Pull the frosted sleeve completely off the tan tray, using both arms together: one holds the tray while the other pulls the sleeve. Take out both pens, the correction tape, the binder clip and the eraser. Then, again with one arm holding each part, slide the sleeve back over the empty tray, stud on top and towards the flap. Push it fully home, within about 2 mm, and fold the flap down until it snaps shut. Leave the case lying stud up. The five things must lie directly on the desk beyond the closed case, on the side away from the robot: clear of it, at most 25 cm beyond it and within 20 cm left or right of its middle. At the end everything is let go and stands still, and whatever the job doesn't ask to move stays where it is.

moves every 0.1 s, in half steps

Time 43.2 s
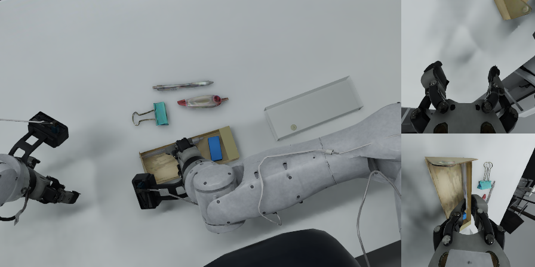C578 R488806304467581548474443578011e582729291 L430786283524597507586482452095e400703205

R505514504
R504516506
R507516505
R508516503502502501500
R507516505
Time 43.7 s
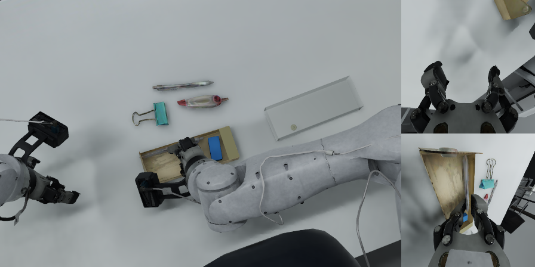C578 R490809305467581549475443578010e582730291 L430786283524597507586482452095e400703205

R506516502
R501514503
R499514502
R499516502
R497516501
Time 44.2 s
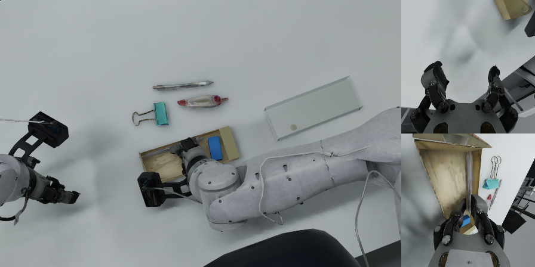C578 R490813306467581549475443578010e582731290 L430786283524597507586482452095e400703205

R499510497487500495500
R501506492476500491500
R503506491469500491500
R503506492467500490500
R505506493468500489500
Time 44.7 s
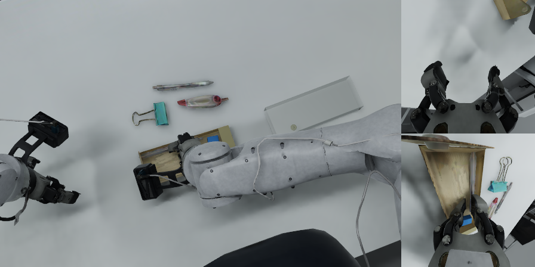C578 R490813304472590532472460587011e582729291 L430786283524597507586482452095e400703205

R505508493468500489500
R506508489468500489500
R507510487468500489500e487508495
R506510489479500493500e491512495
R500504500494502500500
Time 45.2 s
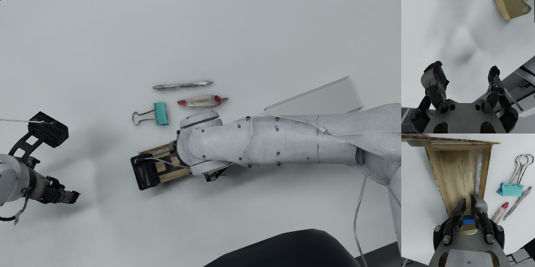C578 R491814303480598508469486594010e579729291 L430786283524597507586482452095e400703205

hold
hold
hold
R494496498506502502500
R490492499511502504500
R489490496515500505500
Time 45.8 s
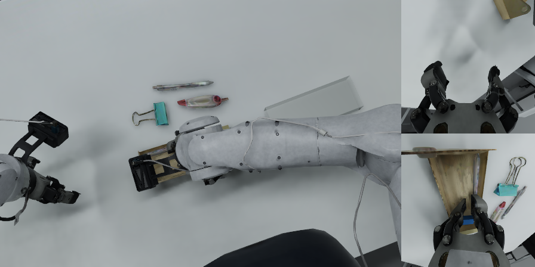C578 R490813303478596514471480593010e579729291 L430786283524597507586482452095e400703205

R491488497516500503500
R495494496518500504500
R494496498521498507500
R498500495521498507500
R499502496523498506500
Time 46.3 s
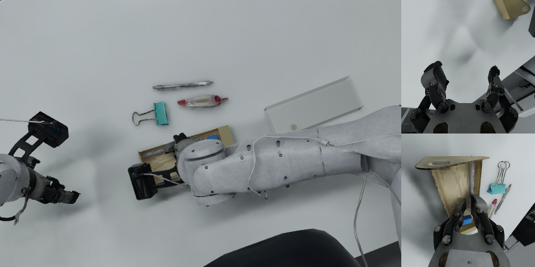C578 R488812304472591532473461588010e580730290 L430786283524597507586482452095e400703205

R499502496523500506500
R500502494521500505500
R498502495521498505500
R498502495521498505500
R497504501511498504500e501514492
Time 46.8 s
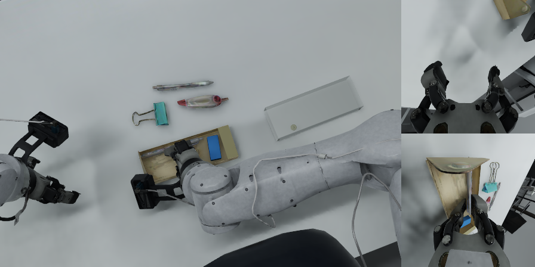C578 R487812304468581549475443578010e580733289 L430786283524597507586482452095e400703205

R495506507e500510494
R496508511
R497510508
R499508497487500495500
R500504494476500491500
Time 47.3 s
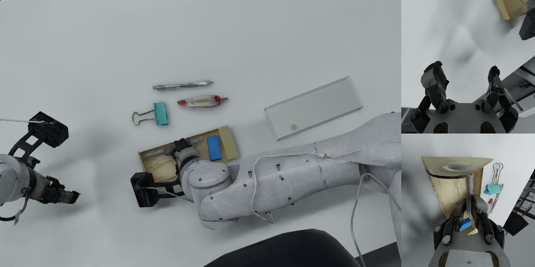C578 R487814305469584544474448581010e580733289 L430786283524597507586482452095e400703205

R500500494469502491500
R500502494469500491500
R502502494469500491500
R503504492469500491500
R503504492468500489500
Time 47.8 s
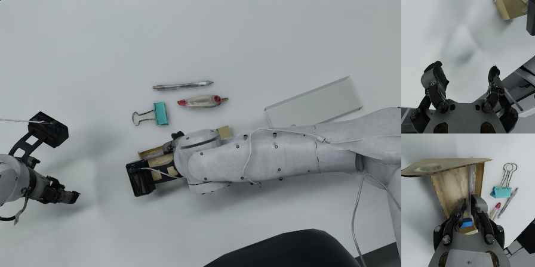C578 R488814303476595519470475592010e578731290 L430786283524597507586482452095e400703205

R503506491468500489500
R501502498483502494500e489506496
Re498508495
hold
hold
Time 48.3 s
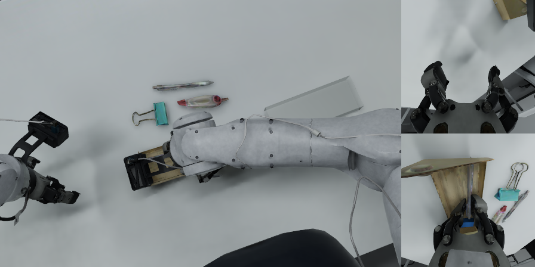C578 R488814302480598509470486594009e576731289 L430786283524597507586482452095e400703205

hold
R501502498500500500495
R501502498500500500495
R501502498500500500493
R501500498500500500495
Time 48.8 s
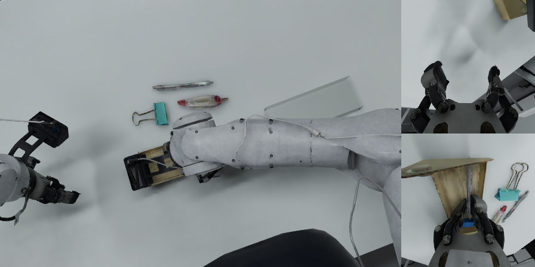C578 R488814302480598509470486594008e576731289 L430786283524597507586482452095e400703205

R501500498500500500495
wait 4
R502490501 L500500500500500500492
R504480501 L500500500500500500492
R506452506 L500500500500500500484
R509428512 L500500500500500500484
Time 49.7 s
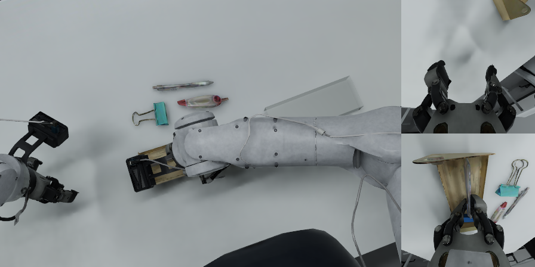C578 R490809301481598508470487594007e578730290 L430786283524597507586482452081e400703205

R507430551503506503493 L500500500500500500484
R507444587506512502493 L500500500500500500484
R508468622510518501493 L500500500500500500484
R505486635509520503493 L500500500500500500484
R504498639509522503493 L500500500500500500484
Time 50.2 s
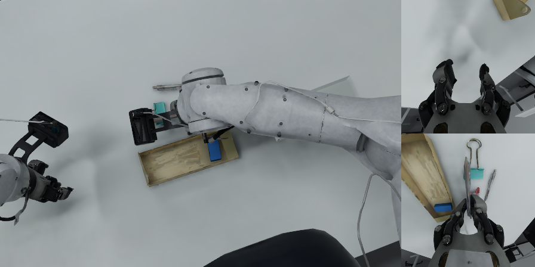C578 R492802325481597515482482597007e577725293 L430786283524597507586482452052e400703205

R503498641510522501493 L500500500500500500484
R501510630510520501493 L500500500500500500484e499488504
R501522623509520503493 L500500500500500500485e499488504
R498548576504512501493 L497500501499500502491
R499568534
